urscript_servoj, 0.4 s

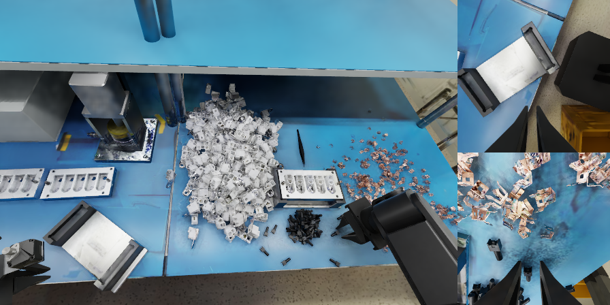R joints -54 33 50 -39 -88 -67 69, 508 -410 13, -6 20 -98, -94 -33 -1, 20. L joints 56 -47 -65 88 67 -34 -68, 452 205 133, 11 -32 -94, -94 -34 0, 9. Camera 432 -68 553, 50 -10 -86, -7 -99 8
servoj([-0.9451, 0.5691, 0.8765, -0.6793, -1.5380, -1.1620, 1.2076]) # right
rq_move(204) # right
servoj([0.9758, -0.8236, -1.1345, 1.5369, 1.1617, -0.5886, -1.1836]) # left
rq_move(231) # left

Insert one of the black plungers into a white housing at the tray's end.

servoj([-0.9416, 0.5668, 0.8778, -0.6896, -1.5374, -1.1791, 1.2067]) # right
rq_move(250) # right
rq_move(232) # left
